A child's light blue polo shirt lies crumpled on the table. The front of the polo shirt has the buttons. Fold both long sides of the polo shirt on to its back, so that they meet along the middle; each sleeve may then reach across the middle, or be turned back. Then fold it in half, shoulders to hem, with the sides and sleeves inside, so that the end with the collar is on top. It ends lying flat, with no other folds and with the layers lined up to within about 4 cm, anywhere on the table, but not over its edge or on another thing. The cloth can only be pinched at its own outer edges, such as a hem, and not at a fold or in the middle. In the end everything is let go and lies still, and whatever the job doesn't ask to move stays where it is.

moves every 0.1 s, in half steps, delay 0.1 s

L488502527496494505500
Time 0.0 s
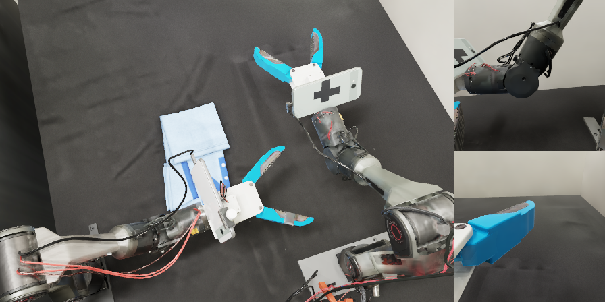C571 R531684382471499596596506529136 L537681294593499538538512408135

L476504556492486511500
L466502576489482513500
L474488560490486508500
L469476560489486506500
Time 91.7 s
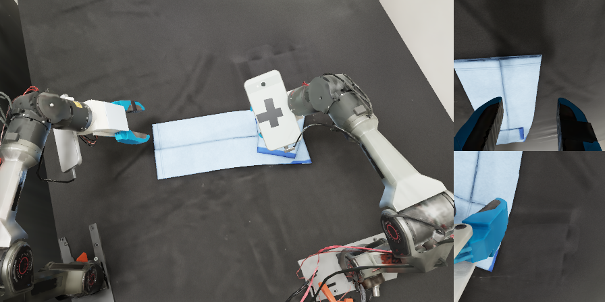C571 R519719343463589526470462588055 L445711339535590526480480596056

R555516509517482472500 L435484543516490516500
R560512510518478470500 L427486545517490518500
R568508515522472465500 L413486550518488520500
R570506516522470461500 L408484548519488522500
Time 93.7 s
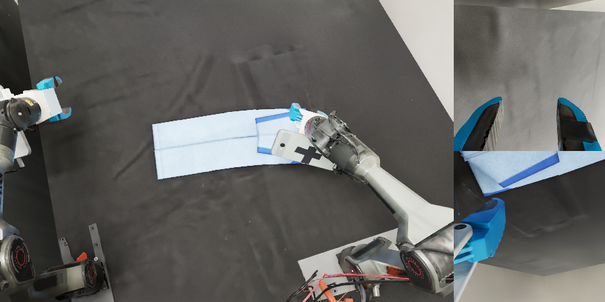C571 R551724351500585553404485525047 L393709357491584554478446581056

R506502506507486487500 L469480510508498510500
R503502505506488490500 L472478511508498510500
R503502505506488490500 L474478510506500511500
R503502505506488490500 L474480510506500511500
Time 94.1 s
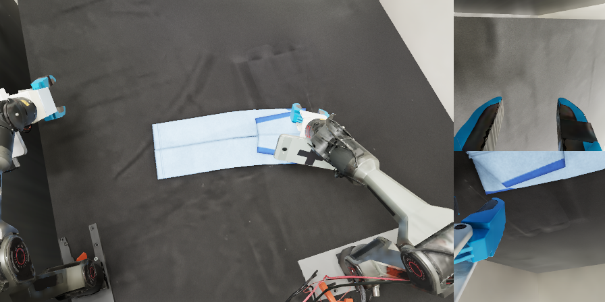C571 R552725352502584555402490519047 L390708357488583554479444580056

R502500504505490493500 L476480511508500510500
R502500504503492496500 L482480512507500508500
R501500502503494496500 L487480509506500506500
L490484508506500506500
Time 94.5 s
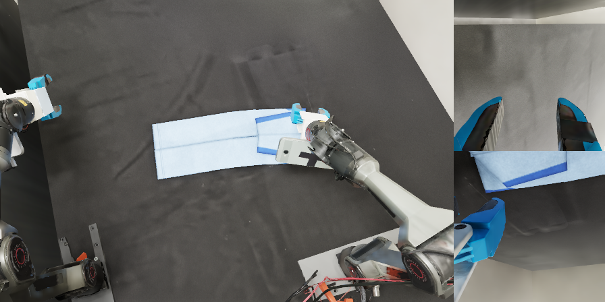C571 R552724352502583556401492515047 L388708358486582555480443580056

L490484508506500506500
L491484509505500504500
L493486508
L497490506
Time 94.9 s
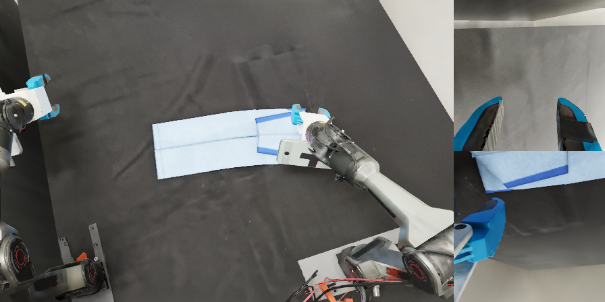C571 R552725352502582557401493514047 L387707358485582556482442580056

L497490506
L497492504
L499494503
hold
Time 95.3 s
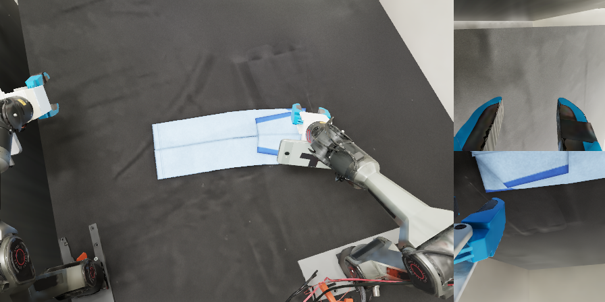C571 R552725353502582557401493513047 L387706358485581556482442579056

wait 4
R501506502499502498500
R502512504
R503516505499502494500
R503522505496502493500
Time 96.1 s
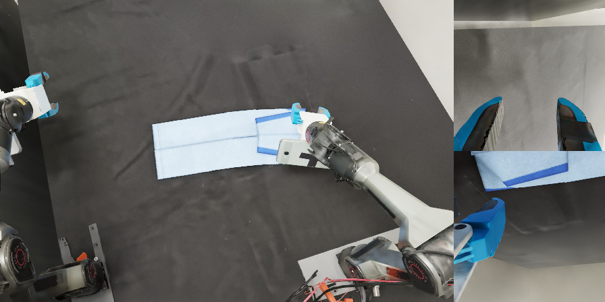C571 R552725353503582558401493514047 L387706359484581557482441579056

R505526504496502493500
R506526506496502493500
R507522508498502492500
R505522509498504492500
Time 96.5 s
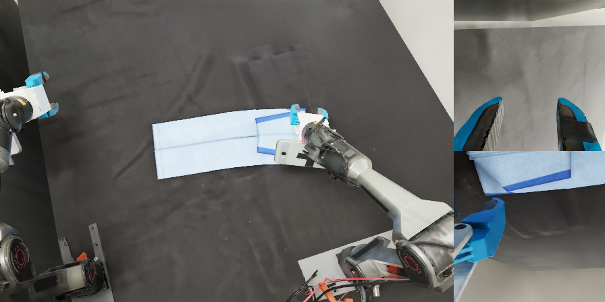C571 R553728354506582557401497514047 L387706359484581557482441579056

R504522507499502494500
R503522505497502495500
R503522505
R504524503497502495500
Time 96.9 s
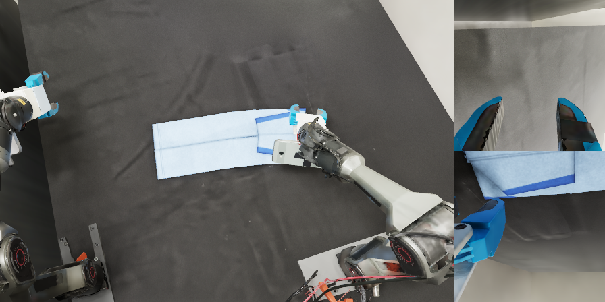C571 R553730354508582557401499515047 L387706359484581557482441579056

R502524504
R503526501
R502526499
R504528498
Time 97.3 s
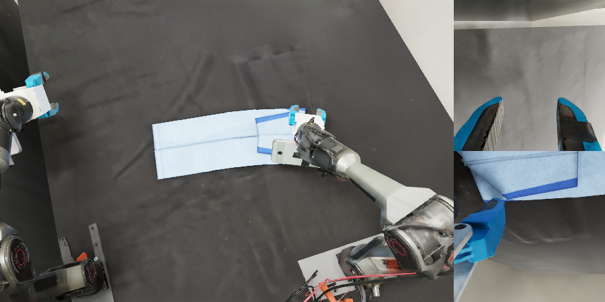C571 R553733355510582557401501516047 L387706359484581557482441579056

R504528498
R504526498
R504528495
R508532493
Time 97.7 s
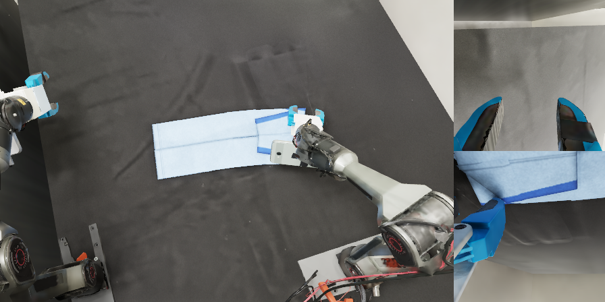C571 R553734356509581558401500516047 L387706359484581557482441579056

R509536491495502496500
R511540487493502495500
R500500500500500500500
R500500500
